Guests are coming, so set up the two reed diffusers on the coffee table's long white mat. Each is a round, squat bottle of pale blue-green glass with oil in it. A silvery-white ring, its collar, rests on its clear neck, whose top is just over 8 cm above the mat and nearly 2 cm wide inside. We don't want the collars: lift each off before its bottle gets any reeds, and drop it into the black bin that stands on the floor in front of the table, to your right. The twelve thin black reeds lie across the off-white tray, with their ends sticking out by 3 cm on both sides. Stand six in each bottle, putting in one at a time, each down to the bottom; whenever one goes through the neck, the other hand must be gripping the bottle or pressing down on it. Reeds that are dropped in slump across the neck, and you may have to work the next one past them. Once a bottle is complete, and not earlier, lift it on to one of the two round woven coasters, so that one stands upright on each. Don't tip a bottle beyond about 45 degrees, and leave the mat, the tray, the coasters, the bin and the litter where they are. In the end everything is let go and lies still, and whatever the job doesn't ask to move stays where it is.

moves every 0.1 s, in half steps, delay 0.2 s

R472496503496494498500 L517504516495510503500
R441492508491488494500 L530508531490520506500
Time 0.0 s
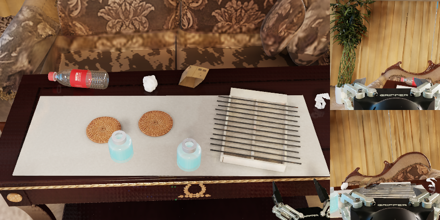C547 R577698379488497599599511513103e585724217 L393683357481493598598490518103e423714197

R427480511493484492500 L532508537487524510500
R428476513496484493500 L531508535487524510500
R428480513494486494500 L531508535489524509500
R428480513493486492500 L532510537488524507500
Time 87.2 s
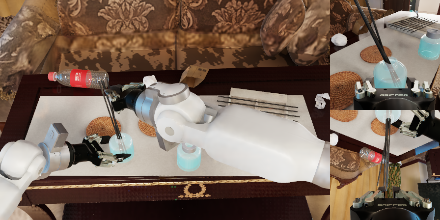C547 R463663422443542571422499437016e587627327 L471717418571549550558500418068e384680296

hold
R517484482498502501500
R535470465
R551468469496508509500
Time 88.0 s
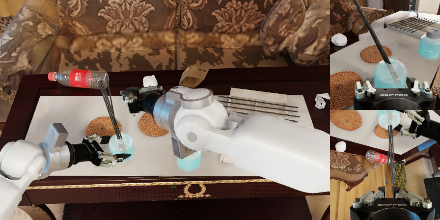C547 R476660417445541573418489444016e599628321 L471717418571549550558500418068e384680296

R562522490487518522500e546544476
R564518494487518522500e545544475
R564520494486520523500
R564520494487520522500
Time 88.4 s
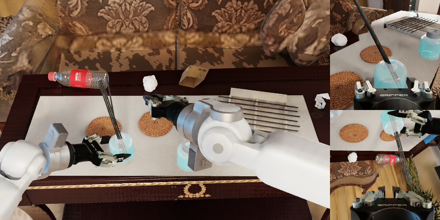C547 R490664416450539577414471459016e609635316 L471717418571549550558500418068e384680296

R563520492487520522500
R566522493487520522500
R564520494487518522500
R566522493487518522500
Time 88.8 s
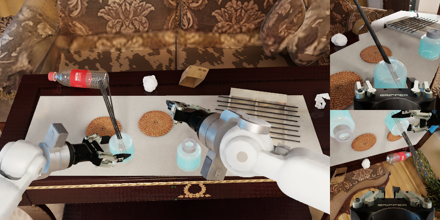C547 R504668415456539581415454476016e617642309 L471717418571549550558500418068e384680296

R567522494489520521500e530534465
R565524495488520519500e529534466
R562524495487518522500
R564522498487520522500
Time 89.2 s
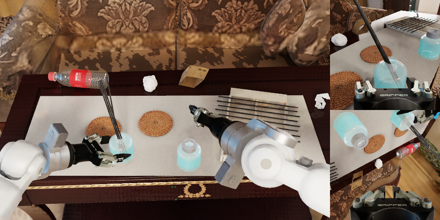C547 R518673414462540583421439492016e624647302 L471717418571549550558500418068e384680296

R564524498489520521500
R563526497489518521500
R564528498488518519500
R566526500488518519500
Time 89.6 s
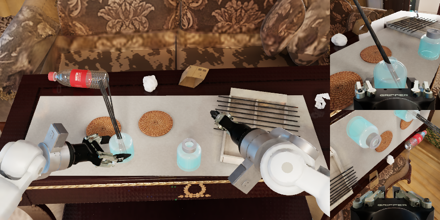C547 R532678414467542585431428509016e629651295 L471717418571549550558500418068e384680296

R563524499489518521500
R568526501489520521500
R567528502490520518500
R568528503490518518500e514520468
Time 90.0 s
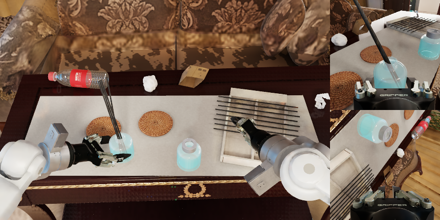C547 R545684413472545585445420525016e633653287 L471717418571549550558500418068e384680296

R565528503491518520500e512520469
R568530503489520521500
R567532502488518519500
R569530505490518518500
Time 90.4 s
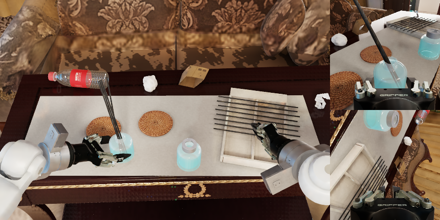C547 R559691413477549584461416538016e636656281 L471717418571549550558500418068e384680296

R569530505490520518500
R568530503490520518500
R568530503492518517500
R570532504490518518500
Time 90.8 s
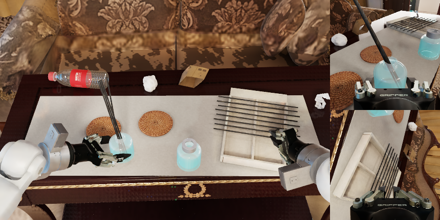C547 R572698413481553583478416549016e638657276 L471717418571549550558500418068e384680296

R570532504490518518500
R564526505492518517500
R553524503492516514500
R544518503495512510500
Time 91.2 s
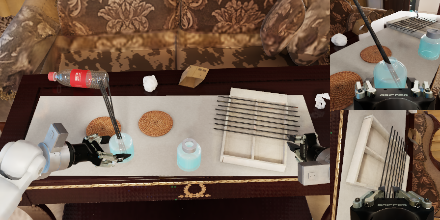C547 R585704413483557580496418557016e639657272 L471717418571549550558500418068e384680296

R528510504498506504500
R521506504498506504500e500510496
R520508502497506507500e500512496
R520510502497506507500
